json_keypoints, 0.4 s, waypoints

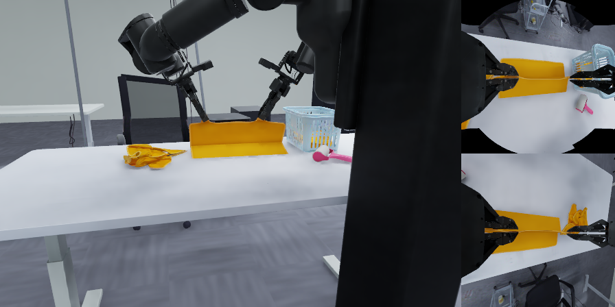R 502 39 148, 13 49 -86, 99 -6 11, 9. L 517 270 145, 8 -47 -88, -99 6 -12, 9. Camera -629 433 324, 94 -22 -27, -23 -97 0
{"right": {"points": [486.4, -19.9, 251.0, 487.4, 40.1, 146.1, 516.0, 38.4, 149.4]}, "left": {"points": [508.0, 326.4, 250.3, 502.9, 270.5, 143.3, 531.4, 268.8, 146.7]}}

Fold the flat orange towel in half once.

{"right": {"points": [498.0, -19.5, 229.2, 508.6, 37.0, 123.4, 528.3, 35.8, 126.6]}, "left": {"points": [518.4, 325.4, 226.4, 521.2, 269.4, 119.9, 541.0, 268.1, 123.0]}}
